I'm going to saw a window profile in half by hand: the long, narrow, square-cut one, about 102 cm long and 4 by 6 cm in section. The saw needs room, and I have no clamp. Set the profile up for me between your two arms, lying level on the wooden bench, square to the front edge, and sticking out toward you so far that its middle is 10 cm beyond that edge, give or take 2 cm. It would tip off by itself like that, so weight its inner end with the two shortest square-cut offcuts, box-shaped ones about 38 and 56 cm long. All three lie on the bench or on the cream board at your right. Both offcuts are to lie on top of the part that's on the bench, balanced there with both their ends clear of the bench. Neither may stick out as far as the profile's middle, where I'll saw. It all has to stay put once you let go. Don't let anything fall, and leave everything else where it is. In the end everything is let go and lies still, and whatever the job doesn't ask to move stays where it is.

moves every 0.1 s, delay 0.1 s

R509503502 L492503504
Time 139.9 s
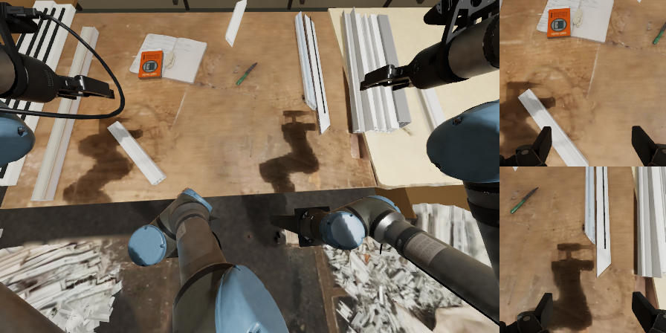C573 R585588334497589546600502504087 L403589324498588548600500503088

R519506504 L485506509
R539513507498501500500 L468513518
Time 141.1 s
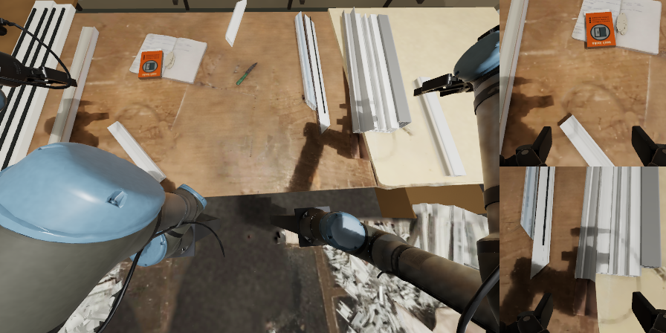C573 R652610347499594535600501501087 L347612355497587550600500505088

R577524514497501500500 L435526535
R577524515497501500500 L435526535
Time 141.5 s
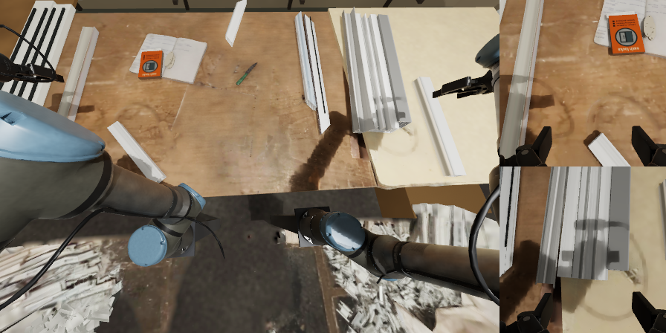C573 R677617352499595532600501500087 L326620366497587550600500505088

R577524514496501500500 L434526536
R578525514497501500500 L435527536
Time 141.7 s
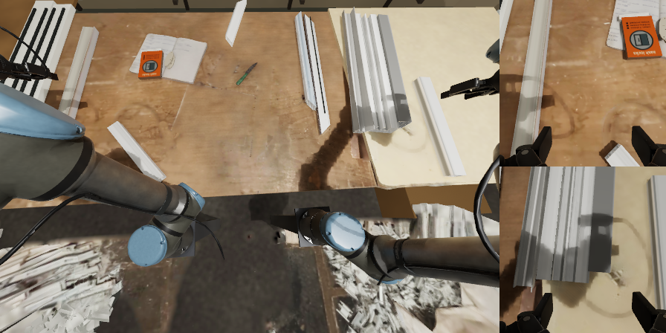C573 R691622355499595530600501500087 L314625372497587550600500506088

R578525514497501500500 L434527536
R577526514496500500500 L436528535
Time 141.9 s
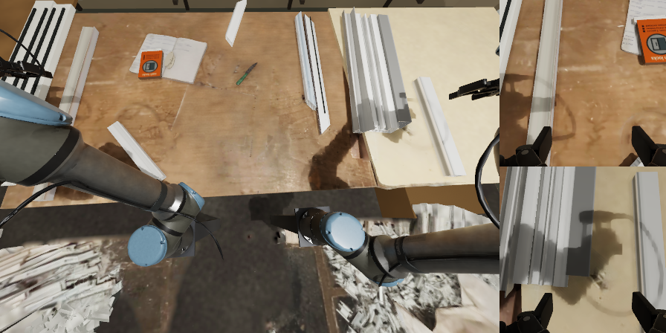C573 R708627358500596528600501499087 L299631381497586550600500506088

R576526514496501500500 L436529534501499500500
R572534513496501500500 L441536532
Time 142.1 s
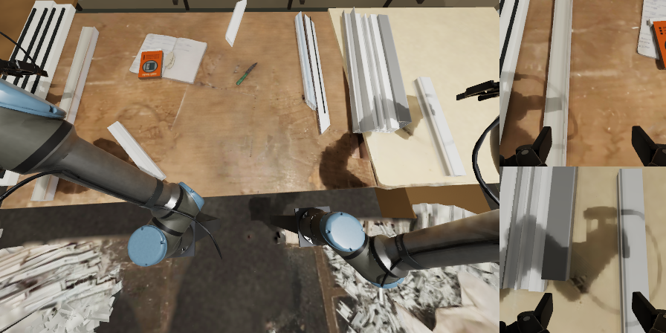C573 R722632361500597525600501499087 L287636387497586551600500506088

R569540512497501500500 L444542530
R551545509 L460545522
